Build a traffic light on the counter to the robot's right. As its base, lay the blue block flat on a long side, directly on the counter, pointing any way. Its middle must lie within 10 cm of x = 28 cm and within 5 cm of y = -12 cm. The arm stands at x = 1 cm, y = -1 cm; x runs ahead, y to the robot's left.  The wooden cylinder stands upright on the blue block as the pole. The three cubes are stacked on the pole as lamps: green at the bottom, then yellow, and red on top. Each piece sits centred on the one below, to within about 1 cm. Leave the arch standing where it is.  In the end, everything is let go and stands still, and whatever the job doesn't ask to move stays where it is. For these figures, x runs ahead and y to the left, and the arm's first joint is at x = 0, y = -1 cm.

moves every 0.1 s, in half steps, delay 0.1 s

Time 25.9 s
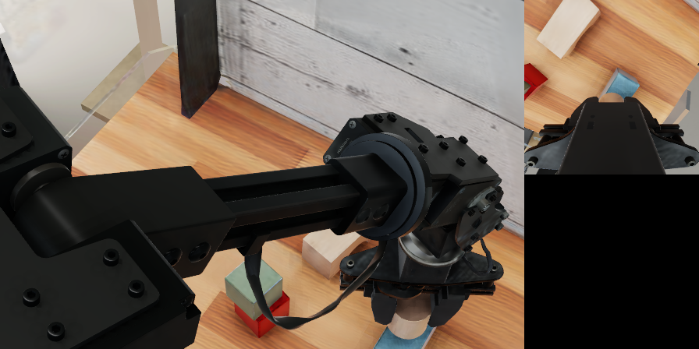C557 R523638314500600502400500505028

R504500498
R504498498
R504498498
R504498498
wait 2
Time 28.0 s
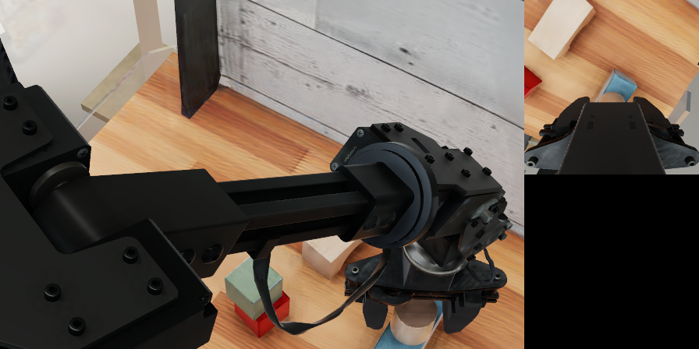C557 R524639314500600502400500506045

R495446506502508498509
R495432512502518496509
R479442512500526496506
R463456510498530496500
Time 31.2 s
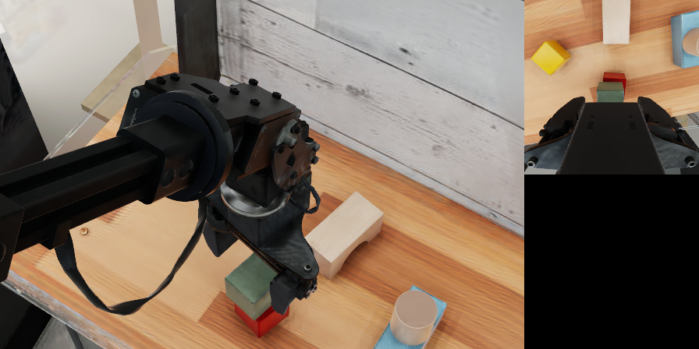C557 R497633320501600501430500572054

R498520498
R498516496
R500516498
R498516498
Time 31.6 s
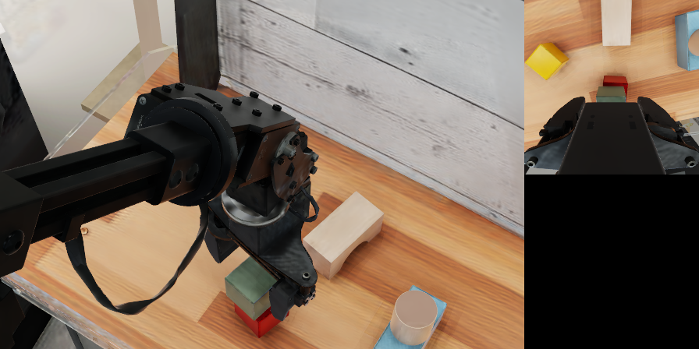C557 R497636320501600500431501572054

R498512498
R498512498
R500514498
R500510498
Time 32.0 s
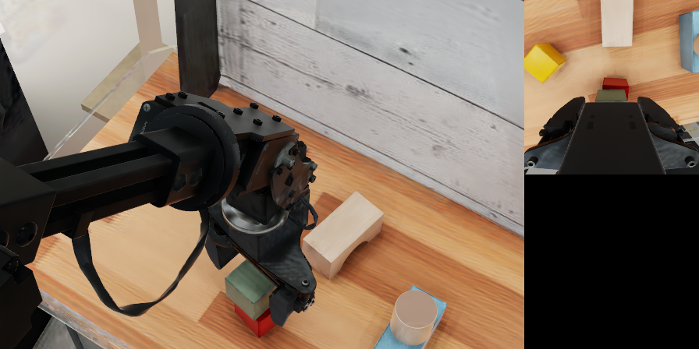C557 R497638320501600500431501572054

R500506498498500502460
R500502498500500502460
R500502498500500502460
R500500500500500500472
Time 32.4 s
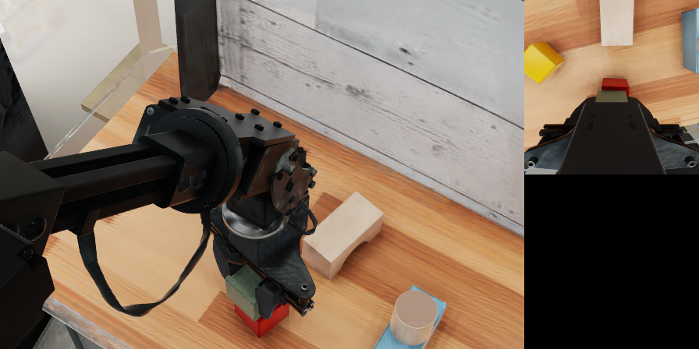C557 R497639319501600499431501572029

R500500498498500500473
R500500500500500500473
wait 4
R504482500500498500490
R504466500502496498490
R528452497504492498490
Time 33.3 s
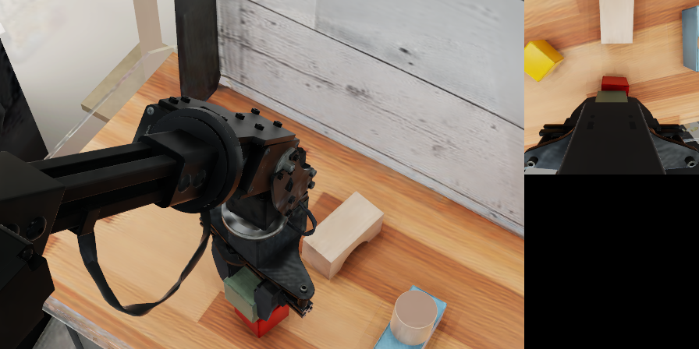C557 R497639319500600498430501572029

R551442493504490498490
R570452487504492498490
R574468482502490500490
R564480483500494502490
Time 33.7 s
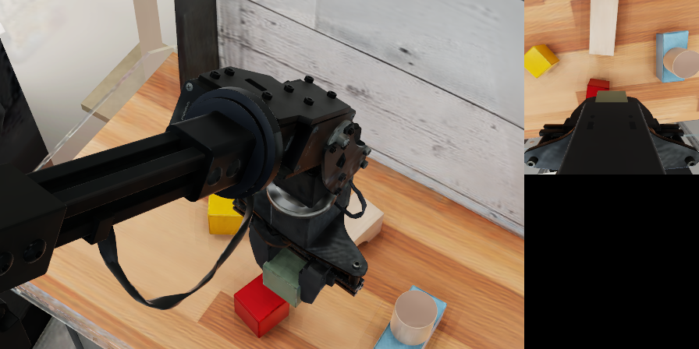C557 R505630318500600500423500563029

R558486484500496502490
R554490484500494500490
R552490485500496500490
R541498488500496500490
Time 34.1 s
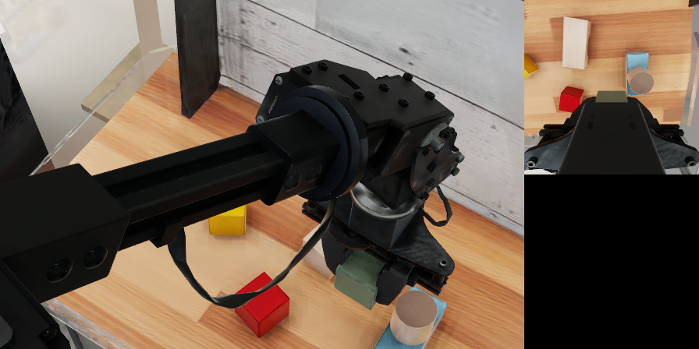C557 R516627316500600500419500559029

R535504490500496498490
R527506491
R523506494500498498490
R521502496
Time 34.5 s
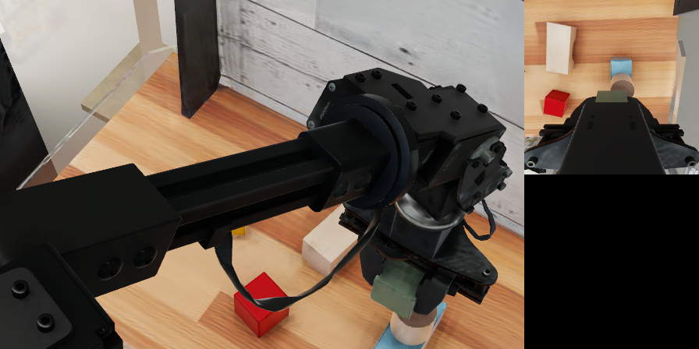C557 R522628314499600500417499556029

R513506495
R507512495
R504514496500498500490
R505514494
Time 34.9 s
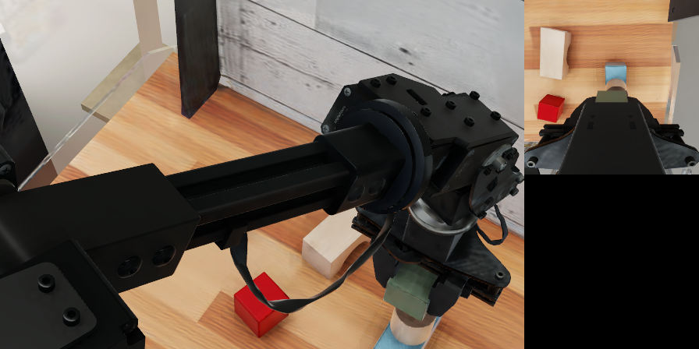C557 R524629314500600501417500556029

R503510494
R503504494
R502500496
R502500496
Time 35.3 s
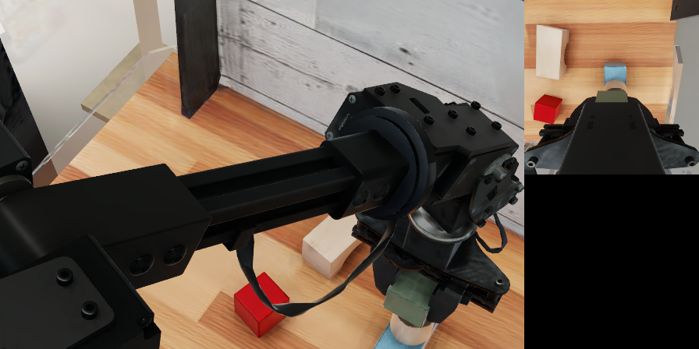C557 R524631314500600500417500555029

R502500496
R502500496
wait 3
R502504498
R504508498
R502510498
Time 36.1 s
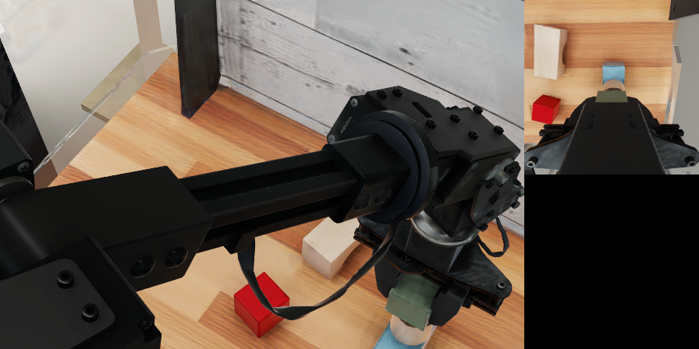C557 R524631314500600500417500555029

R500510498
R500506498500500500518
R500502500500500500518
R500502500500500500516
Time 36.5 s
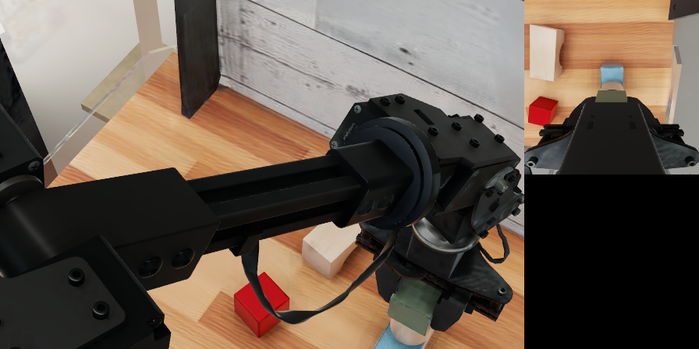C557 R524632313500600501417500555037

hold
hold
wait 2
R500480500
R500462500
